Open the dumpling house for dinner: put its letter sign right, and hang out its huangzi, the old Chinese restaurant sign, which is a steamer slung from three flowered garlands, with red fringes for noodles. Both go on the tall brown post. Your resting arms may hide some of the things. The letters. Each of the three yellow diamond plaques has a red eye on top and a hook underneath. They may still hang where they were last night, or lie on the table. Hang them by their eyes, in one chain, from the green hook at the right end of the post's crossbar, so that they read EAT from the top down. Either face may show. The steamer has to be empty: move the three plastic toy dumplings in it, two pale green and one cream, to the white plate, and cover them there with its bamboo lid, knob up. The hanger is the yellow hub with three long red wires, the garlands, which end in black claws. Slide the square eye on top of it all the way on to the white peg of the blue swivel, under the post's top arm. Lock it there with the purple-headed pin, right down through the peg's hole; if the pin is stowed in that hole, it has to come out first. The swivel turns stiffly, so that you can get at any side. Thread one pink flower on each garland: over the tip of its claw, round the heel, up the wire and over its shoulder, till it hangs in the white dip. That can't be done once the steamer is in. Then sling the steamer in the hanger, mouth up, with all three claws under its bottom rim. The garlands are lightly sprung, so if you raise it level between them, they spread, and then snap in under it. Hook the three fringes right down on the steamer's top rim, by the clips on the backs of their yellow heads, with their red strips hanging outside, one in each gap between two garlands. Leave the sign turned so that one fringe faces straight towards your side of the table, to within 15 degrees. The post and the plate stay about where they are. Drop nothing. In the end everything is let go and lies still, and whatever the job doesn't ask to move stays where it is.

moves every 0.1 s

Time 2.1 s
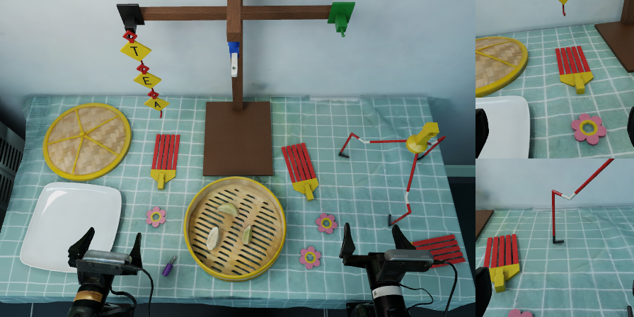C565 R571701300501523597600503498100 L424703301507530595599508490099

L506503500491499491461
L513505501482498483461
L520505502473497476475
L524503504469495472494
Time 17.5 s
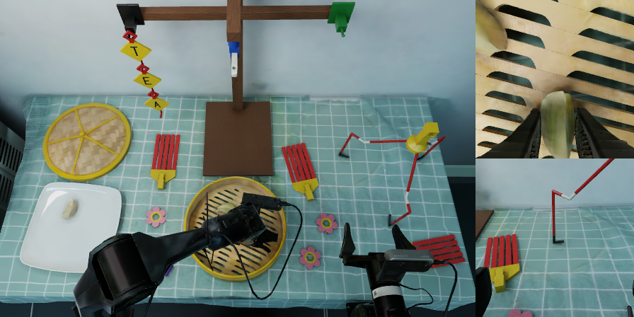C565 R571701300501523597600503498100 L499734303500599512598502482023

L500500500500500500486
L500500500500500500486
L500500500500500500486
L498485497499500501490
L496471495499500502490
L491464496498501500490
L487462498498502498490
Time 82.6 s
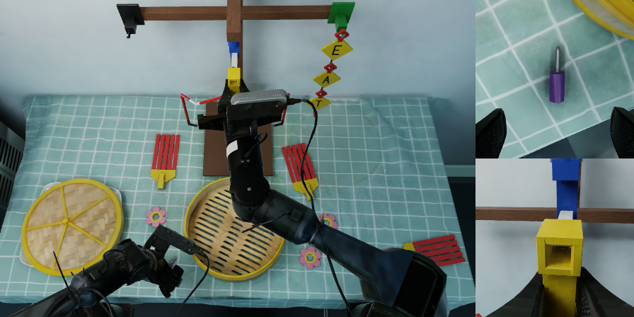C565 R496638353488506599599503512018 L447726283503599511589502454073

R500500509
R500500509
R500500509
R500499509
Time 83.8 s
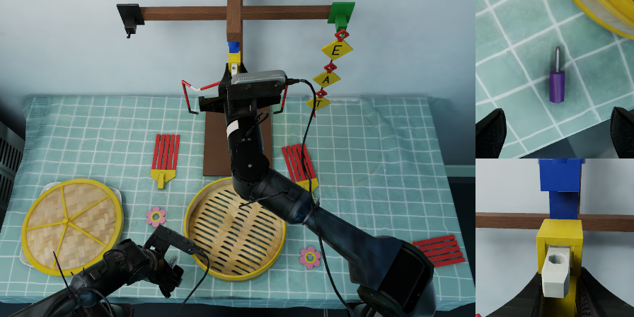C565 R496638362488507599599503512018 L447726283503599511589502454073

R500500503
hold
hold
hold
L503512503501500498460
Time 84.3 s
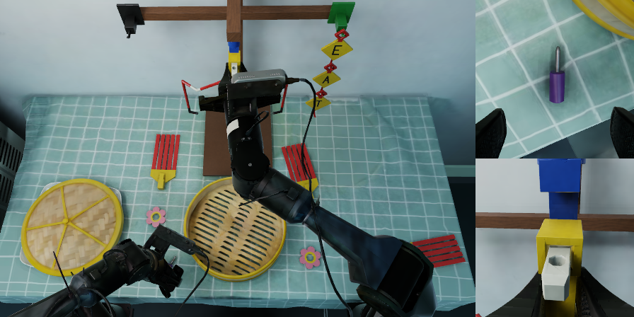C565 R496638362488507599599503512018 L447726283503599511589502454067

L505521506502501498460
L505521506503501498472
L505520505502501498492
L502518502500500500500
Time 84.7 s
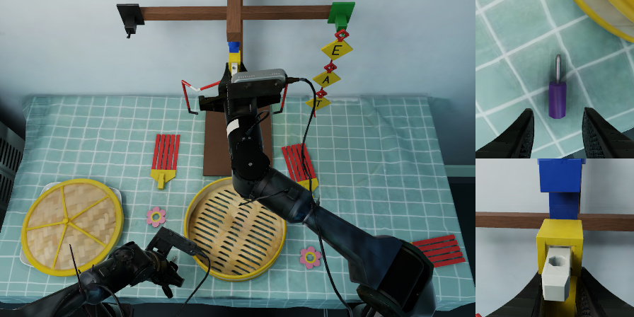C565 R496638362488507599599503512018 L448733284504599512589502454033

L501516501
L501514501
L502513501
L502512501
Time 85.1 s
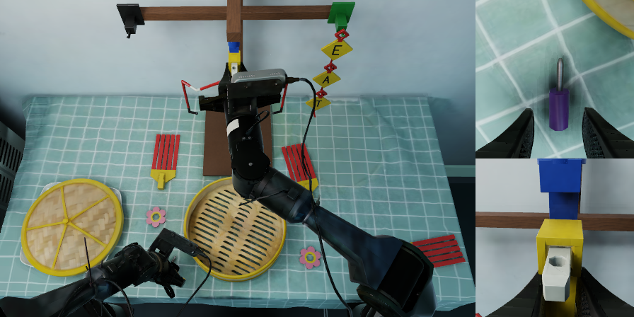C565 R496638362488507599599503512018 L448737284503599512588503454033

L501511501
L500510500
L500511500499500500500
L500510500
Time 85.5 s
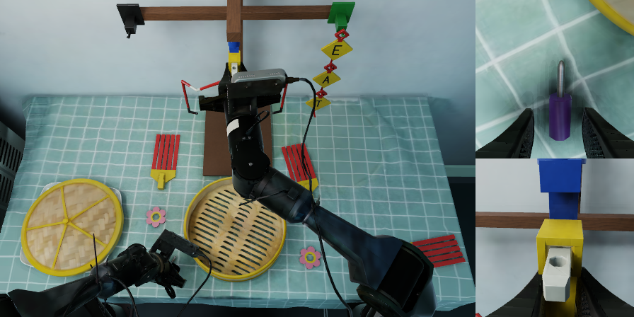C565 R496638362488507599599503512018 L448740284503599512588503453033

L500507500
L501504500
L501502500
L500502500
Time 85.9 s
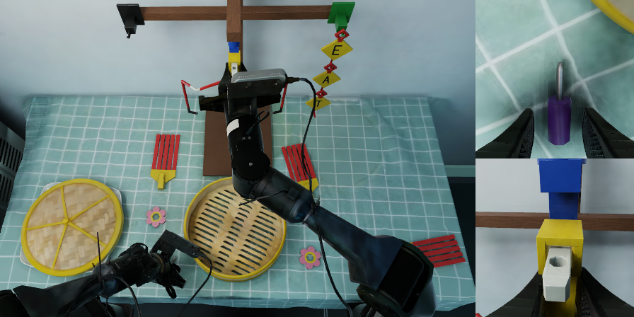C565 R496638362488508599599503512018 L448741284503599511588503453033

hold
hold
hold
hold
hold
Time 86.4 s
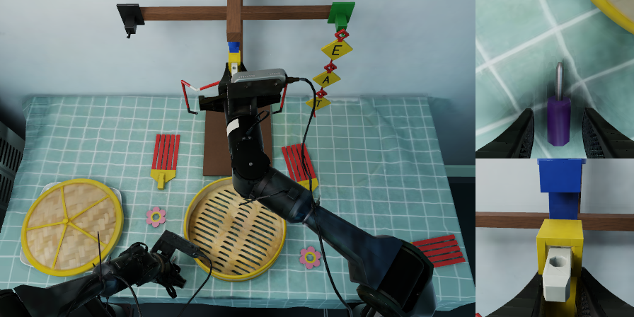C565 R496638362488508599599503512018 L448741284503599511588502453033

R500500500501501500540 L500501500500500500474
R500500500501501500540 L500501500500500500474
R500500500501500500540 L499501500500500501486
R499502498500500500525 L499501499500501501494
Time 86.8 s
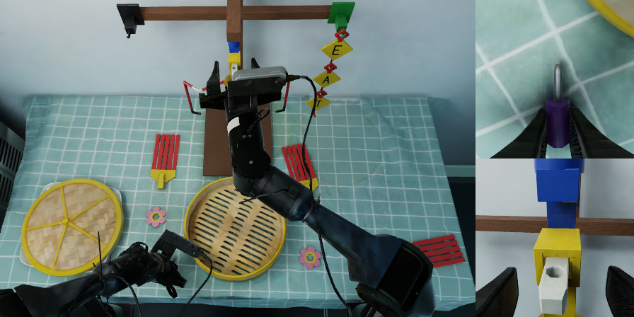C565 R497637363488506599599502512065 L448741284504599511588502453014

R499503498500500500512 L499501499500501501494
R500503498 L499501499500500501494
R499503498
R500503498
